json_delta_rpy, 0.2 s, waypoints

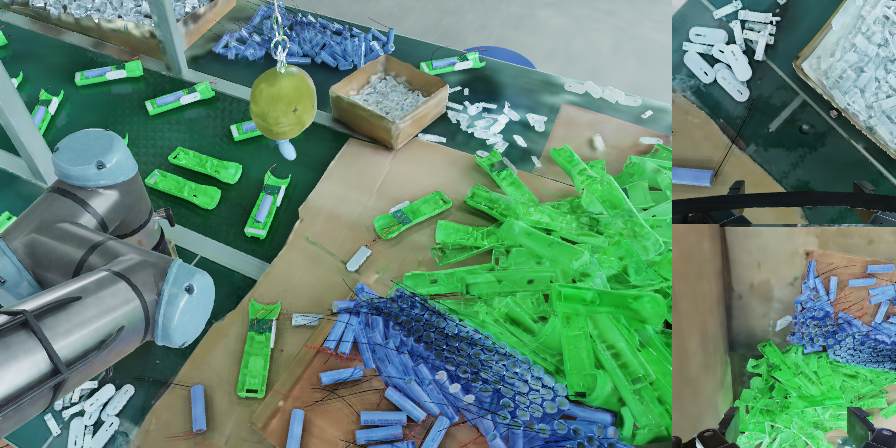R 369 -288 417, 48 -2 -88, -2 100 -3, 87. L 401 396 92, 0 0 -100, 72 69 0, 87. Camera 160 -10 773, 57 28 -77, 45 -89 0

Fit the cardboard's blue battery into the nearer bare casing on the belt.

{"left": {"position": {"x": -61.2, "y": -81.7, "z": -33.2}, "rotation": {"roll": 0.0, "pitch": 0.0, "yaw": -3.6}}}
